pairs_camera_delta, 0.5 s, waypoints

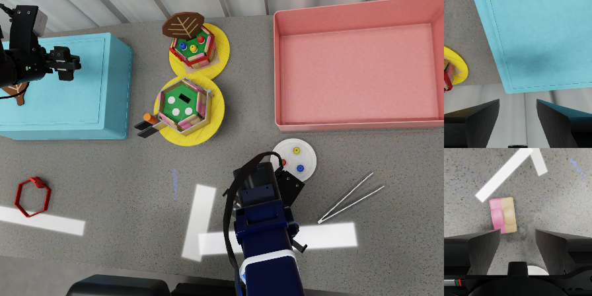R 82 144 647, 10 17 98, -79 -59 19, 45. L -318 -181 649, 25 -36 90, -97 -12 21, 44. Camera 726, -21 -13 -97

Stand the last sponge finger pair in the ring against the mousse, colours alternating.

R: position x=+21 y=+15 z=+18 rotation rx=+1.2 ry=+5.1 rz=-7.6 grip=-1 | L: position x=+0 y=+0 z=+0 rotation rx=+0.1 ry=+0.0 rz=+0.0 grip=-1
